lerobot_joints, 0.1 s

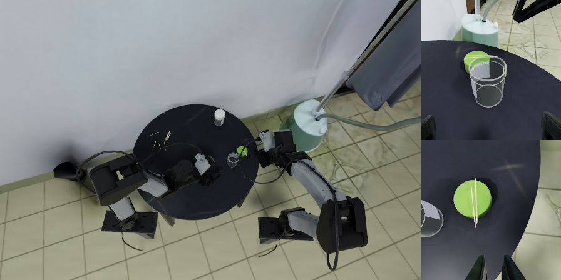R joints 13 69 38 -25 -12 -11, 286 -210 98, 49 32 -81, 48 -87 -6, 14. L joints -56 97 21 57 0 0, 226 -21 89, 54 -79 -31, -83 -56 0, 79. Camera -159 5 962, 50 0 -87, 4 -100 2
{"right_j1.pos": 12.7, "right_j2.pos": 68.8, "right_j3.pos": 38.2, "right_j4.pos": -25.1, "right_j5.pos": -12.2, "right_j6.pos": -11.3, "right_grip.pos": 14, "left_j1.pos": -55.5, "left_j2.pos": 96.8, "left_j3.pos": 21.2, "left_j4.pos": 57.4, "left_j5.pos": 0.1, "left_j6.pos": 0.0, "left_grip.pos": 80}

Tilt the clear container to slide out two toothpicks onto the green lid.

{"done": true}
